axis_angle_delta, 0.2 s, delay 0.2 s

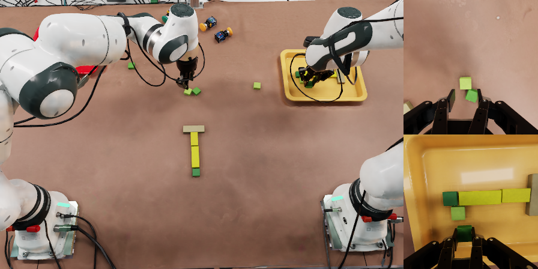R 478 -460 40, -3 0 -100, -5 -100 0, 27. L 477 36 68, 0 0 -100, 90 -44 0, 44. Camera -179 -14 1016, 41 0 -91, -2 -100 -1

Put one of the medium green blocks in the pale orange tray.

right position: 0.4 -0.2 -1.5; rotation: 0.26 0.97 0.01 0.9; gripper: 0.0
left position: -0.1 0.0 -4.7; rotation: -0.81 0.56 0.16 0.5; gripper: 4.4
